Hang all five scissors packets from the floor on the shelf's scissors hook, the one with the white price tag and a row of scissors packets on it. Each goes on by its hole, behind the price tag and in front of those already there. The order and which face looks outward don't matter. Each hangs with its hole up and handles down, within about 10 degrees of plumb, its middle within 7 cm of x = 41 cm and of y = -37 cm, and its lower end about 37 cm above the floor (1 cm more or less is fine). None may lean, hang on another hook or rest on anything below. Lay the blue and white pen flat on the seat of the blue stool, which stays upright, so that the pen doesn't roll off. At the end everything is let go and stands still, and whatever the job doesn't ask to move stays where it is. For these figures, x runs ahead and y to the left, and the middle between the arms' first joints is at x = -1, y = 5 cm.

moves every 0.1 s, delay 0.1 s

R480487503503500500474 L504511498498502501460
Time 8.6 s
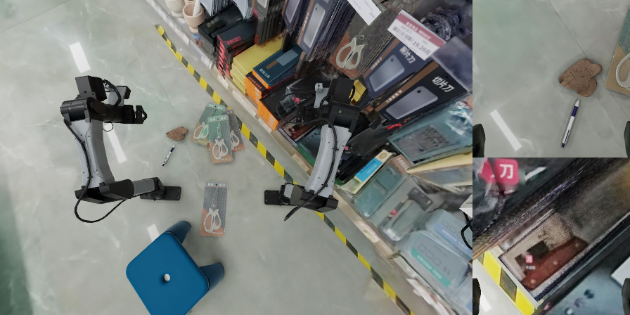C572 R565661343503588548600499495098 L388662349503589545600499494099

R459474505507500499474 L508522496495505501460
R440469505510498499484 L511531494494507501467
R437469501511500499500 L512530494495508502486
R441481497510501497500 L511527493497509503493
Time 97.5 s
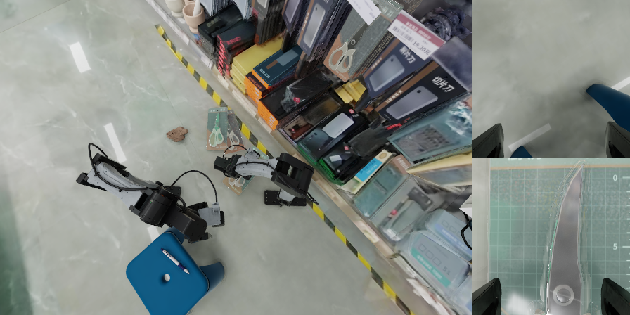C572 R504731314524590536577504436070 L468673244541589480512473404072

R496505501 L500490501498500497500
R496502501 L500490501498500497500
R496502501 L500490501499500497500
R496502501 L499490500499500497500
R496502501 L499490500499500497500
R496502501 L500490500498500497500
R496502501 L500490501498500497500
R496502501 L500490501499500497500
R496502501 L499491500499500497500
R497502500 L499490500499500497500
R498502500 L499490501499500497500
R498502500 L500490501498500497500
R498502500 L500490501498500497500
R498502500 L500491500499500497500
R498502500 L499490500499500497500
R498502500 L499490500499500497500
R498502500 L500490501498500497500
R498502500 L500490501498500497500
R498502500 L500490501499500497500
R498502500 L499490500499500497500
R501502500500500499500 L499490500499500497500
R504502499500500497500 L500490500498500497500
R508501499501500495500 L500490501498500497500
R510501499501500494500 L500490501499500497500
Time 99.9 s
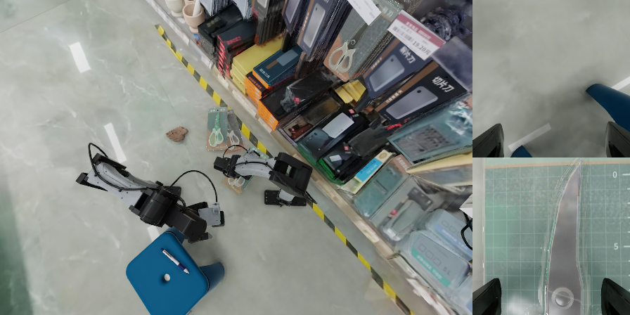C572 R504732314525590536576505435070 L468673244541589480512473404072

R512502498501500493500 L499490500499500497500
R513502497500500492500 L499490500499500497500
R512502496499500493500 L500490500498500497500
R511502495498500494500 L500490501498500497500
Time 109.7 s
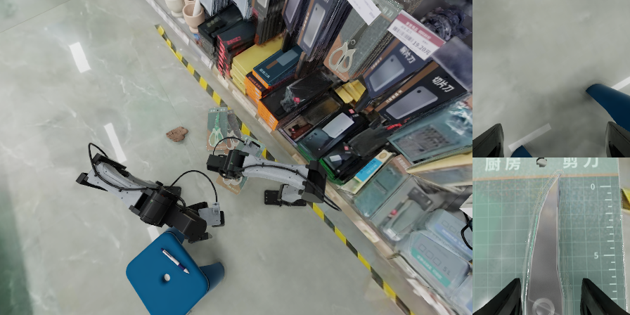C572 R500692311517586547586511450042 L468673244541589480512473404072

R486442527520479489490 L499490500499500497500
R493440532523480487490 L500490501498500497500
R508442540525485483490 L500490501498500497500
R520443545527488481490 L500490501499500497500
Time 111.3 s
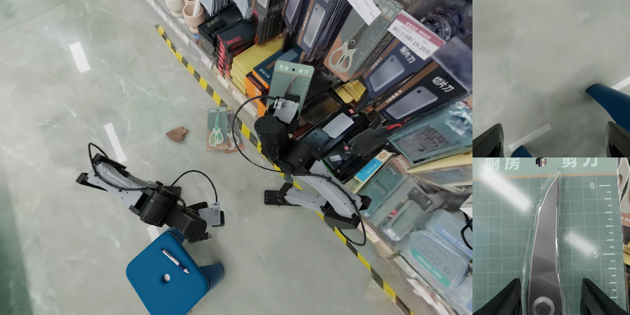C572 R536625340536512592593497464042 L468673244541589480512473404072

R539445519516522496490 L499491500499500497500
R537452522514519496490 L500490501499500497500
R533458524512515497490 L500490501498500497500
R528458524513510498490 L500490501498500497500
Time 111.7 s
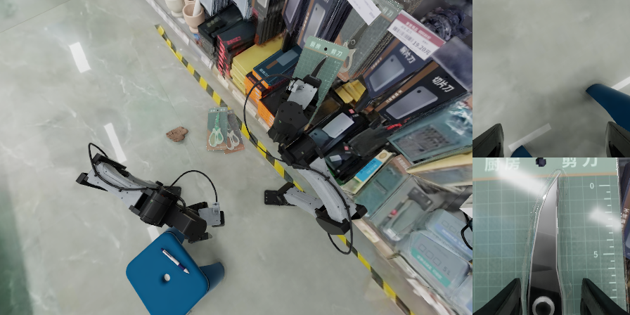C572 R552612345559499581581495441042 L468673244541589480512473404072

R518464523514504498490 L499490500499500497500
R513467518515500499490 L499490500499500497500
R507471516514498499490 L499490500499500497500
R504475516514498499490 L500490501498500497500
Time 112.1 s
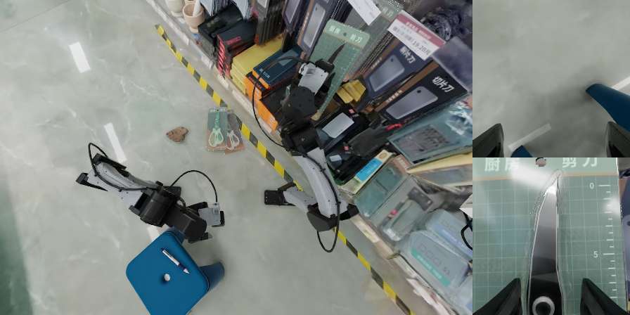C572 R560606350567494574573493432042 L468673244541589480512473404072

R502477515514497499490 L500490501498500497500
R502479514514497499490 L500490501499500497500
R500481512513497499490 L499490500499500497500
R499485513512497499490 L499490500499500497500
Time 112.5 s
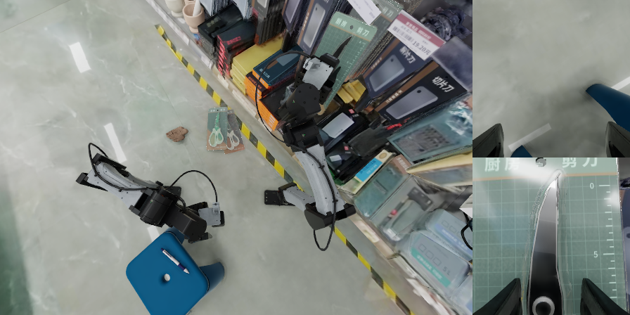C572 R563603352568490572572495431042 L468673244541589480512473404072

R499488515511497498490 L500490500499500497500
R498490514510497498490 L500490501498500497500
R497493514509497498490 L500490501498500497500
R496494514509497498490 L500490501499500497500
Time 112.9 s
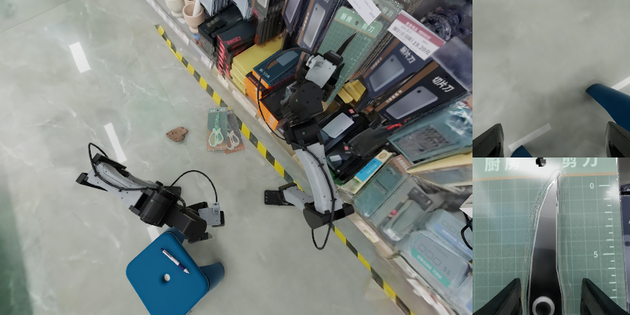C572 R564602353569487572572497431042 L468673244541589480512473404072

R496494513509497498490 L499490500499500497500
R496494512508497499490 L499490500499500497500
R496493510508497499490 L500490501499500497500
R496493510508497499490 L500490501498500497500
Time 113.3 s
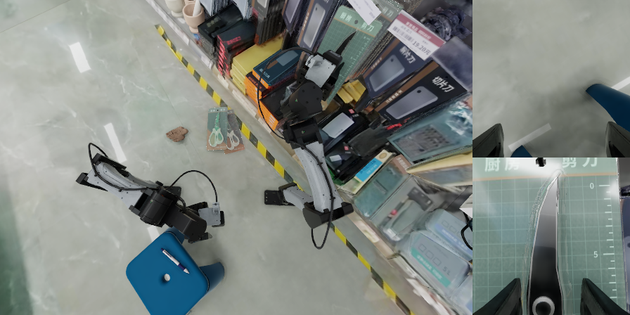C572 R565602354569485571572497430042 L468673244541589480512473404072

R496493509508497499490 L500490501498500497500
R495493509508497499490 L499491500499500497500
R495494510507497499490 L499490500499500497500
R495494510507497499490 L499490500499500497500
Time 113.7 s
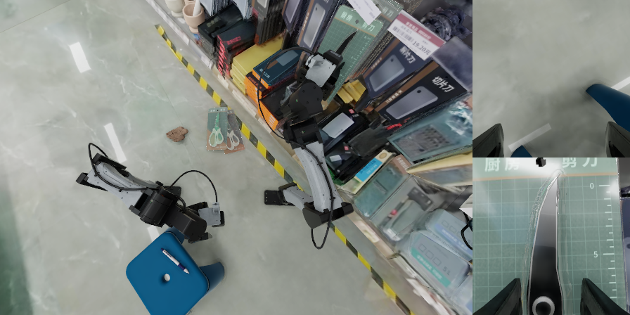C572 R565601354569485571572497430042 L468673244541589480512473404072

R495495510507497499490 L500490501498500497500
R495495510507497499490 L500490501498500497500
R495494510507497499490 L500490501499500497500
R495495510507497499490 L499490500499500497500
R495495510507497499490 L499490500499500497500
R495495510507497499490 L500490500498500497500
R495495510507497499490 L500490501498500497500
R495495510507497499490 L500490501499500497500
R496494508507497500490 L499490500499500497500
R498491503508498501490 L499490500499500497500
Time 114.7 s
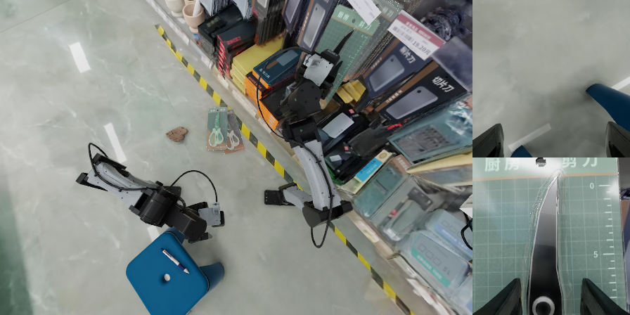C572 R564603357567484572572495431042 L468673244541589480512473404072

R501488497509498502490 L500490501499500497500
R502487495509499502490 L500490501498500497500
R502488495508500502490 L500490501498500497500
R502488494508500503490 L499490500499500497500
